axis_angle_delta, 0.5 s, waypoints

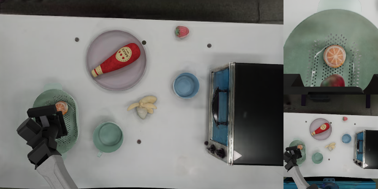R 396 343 70, 42 12 -90, 18 -98 -4, 41. Camera 516 27 1046, 2 -2 -100, 2 -100 2

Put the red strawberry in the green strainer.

position: 0.3 0.1 -4.2; rotation: -0.95 0.22 -0.23 2.1; gripper: 0.0
